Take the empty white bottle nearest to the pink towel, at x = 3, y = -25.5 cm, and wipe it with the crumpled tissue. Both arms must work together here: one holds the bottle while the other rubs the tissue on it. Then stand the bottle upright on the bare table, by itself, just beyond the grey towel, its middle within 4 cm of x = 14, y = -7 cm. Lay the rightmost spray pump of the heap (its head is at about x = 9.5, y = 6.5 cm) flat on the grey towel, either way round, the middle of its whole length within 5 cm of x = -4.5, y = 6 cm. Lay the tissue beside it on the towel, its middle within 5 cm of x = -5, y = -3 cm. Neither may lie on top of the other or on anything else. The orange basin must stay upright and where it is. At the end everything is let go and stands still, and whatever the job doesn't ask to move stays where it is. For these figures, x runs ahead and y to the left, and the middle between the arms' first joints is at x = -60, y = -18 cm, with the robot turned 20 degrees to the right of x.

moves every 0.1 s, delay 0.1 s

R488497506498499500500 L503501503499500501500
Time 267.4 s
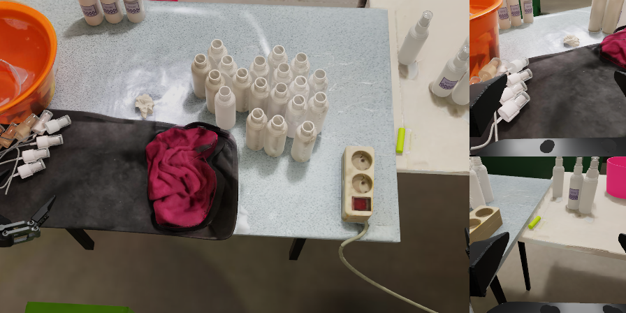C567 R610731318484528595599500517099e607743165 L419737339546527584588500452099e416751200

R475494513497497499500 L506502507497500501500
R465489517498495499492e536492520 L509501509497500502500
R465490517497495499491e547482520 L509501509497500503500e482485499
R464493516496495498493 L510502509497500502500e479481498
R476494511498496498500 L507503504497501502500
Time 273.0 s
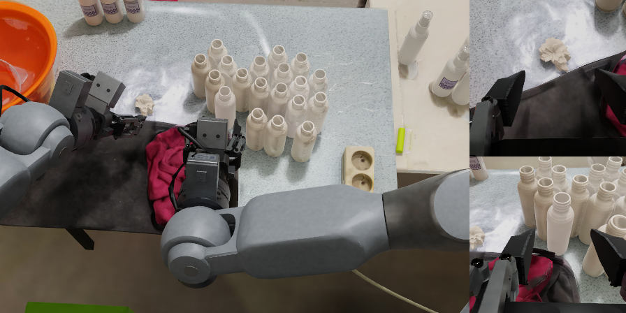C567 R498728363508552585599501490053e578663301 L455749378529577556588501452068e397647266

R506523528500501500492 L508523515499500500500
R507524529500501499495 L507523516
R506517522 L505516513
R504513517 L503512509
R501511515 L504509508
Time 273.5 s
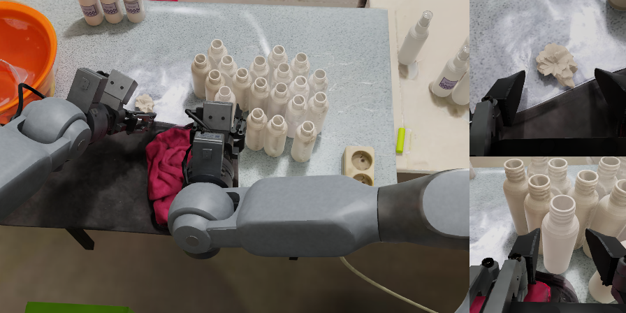C567 R500737375510551585599500489044e578669302 L458759384529578556588501452068e402649276

R502510512 L503508506
R502507508 L502506505
R501504504500500500460 L502503503500500500460
R500502501500500500460 L501501501500500500460
R500502500500500500463 L501499501500500500460
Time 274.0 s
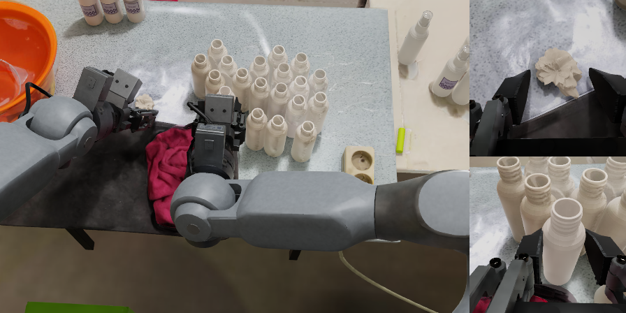C567 R500740379510551585599500488037e577673303 L459762386529578556588501452058e404650279

R500502500500500500464 L500499501500500500461
R500502500500500500464 L501500500500500500472
L500500500500500500472
L500500500500500500472
R499490497500498500490 L501493498501502499490
R499478495500496500490 L501486496502504498490
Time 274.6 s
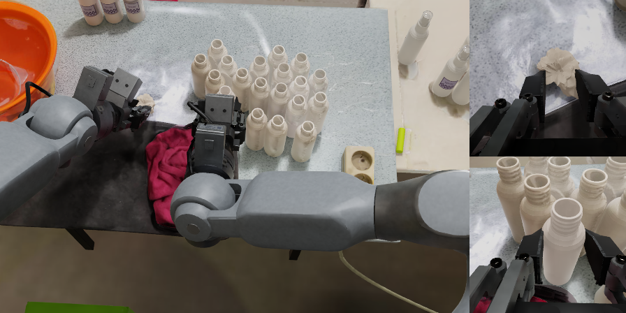C567 R500740379510551585599500489036e578672302 L459761386530578556588501452028e404650278

R494459494500494500490 L500475494504506496490
R489449492500492501490 L500469492505508495490
R483461494501487501490 L500465491506509494490
R482479497501484501490 L501464490507509494490
R490494498500490500490e516503498 L500479493504505497490
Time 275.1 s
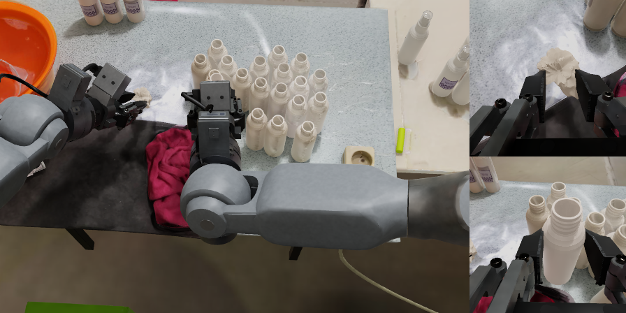C567 R496724377496552585600500504036e585664300 L459747383543570557581499441028e397650269

R488495499501490500490e513507499 L501486494504505497490e488510486
R478498498500485500490 L502487491505509495490e486514484
R474498500500482500490 L500485491506509493490
R473498503500482500490 L499486493507509494490
R474499507500485500490e507514501 L498488493506508495490
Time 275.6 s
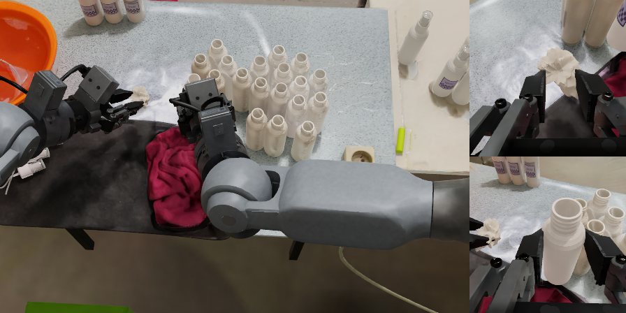C567 R485724376473552581595500531036e592665299 L461739379557561556571498430028e390655261

R478499511501488500490e503517502 L498491494505506496490
R479500509500490501490 L498492496504505497490
R489498506500495500490 L499496498502503498490
R491497505500496500490 L498495499502502498490
R488498505500494500490e499509501 L499496497502503498490
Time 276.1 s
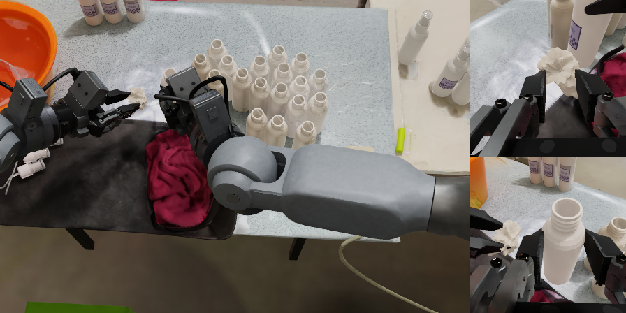C567 R476725379459552575588500548036e593670300 L461736377565553554564499423028e387658257

R490498506501495500490e500511501 L499496498502503499490
R492499505500496501490 L499497499502502499490
R492498503500497501490 L499498499
R493497504500497501490 L499498498501502499490
R492497503500497500490 L500498498
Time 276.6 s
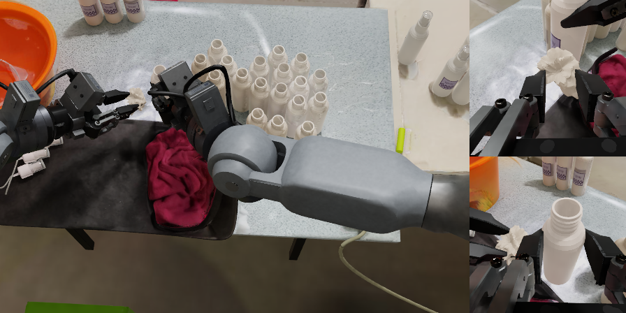C567 R471725381453552572584500555036e592672300 L461734375569550552560500420028e387660256

R494497504501497500490 L498498499501501499490
R494497503e500508501 L499498499501501499490
R498499502e501508501
hold
R500496501
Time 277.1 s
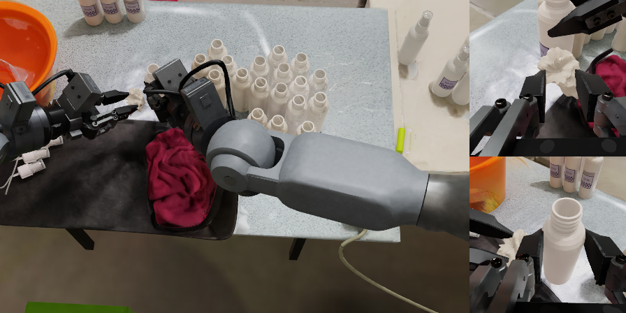C567 R469725382451552570582500558036e591674301 L460733375570549551559500419028e386660255

R500496501
R500496501
R500496501
R500497501
R500497500
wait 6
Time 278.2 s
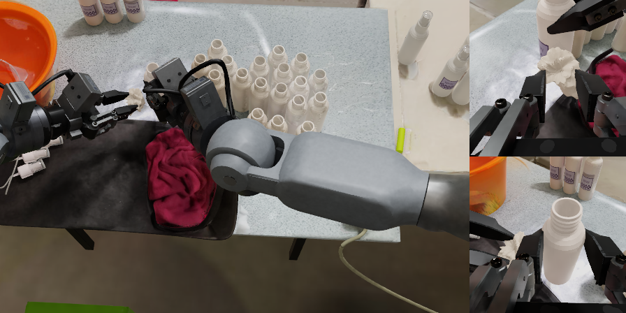C567 R469724382451551570582500557036e591674301 L460733375570549551559500419028e387660256

hold
L504500503
L509500506
L511501507
L509501506
L505510504
R497500498 L503518502
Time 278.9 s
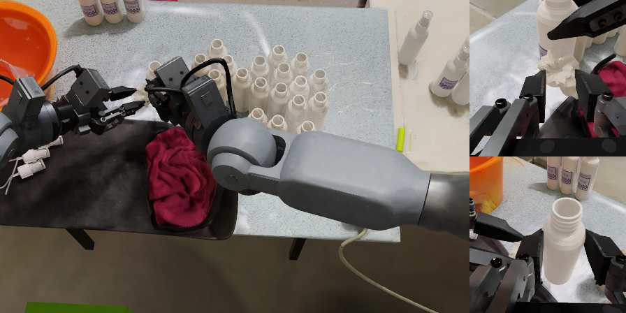C567 R470724382451551571582500557036e592674300 L463734378570549552559501419028e388659259

R496500497 L502524499
R496500498 L502524498
R496500498 L502504498
R497500498 L503486498
R498500499 L504474499
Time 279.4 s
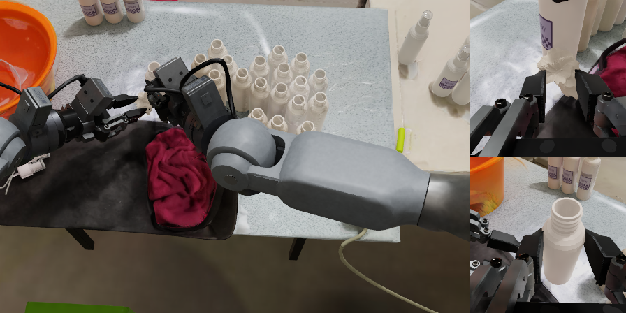C567 R470724382451551570582500557036e591674301 L463741378570549552559500420028e389660262

L505472499
L505490499e498503497
L506509499e499507504
R499501498 L505521498
R497499498 L503524497
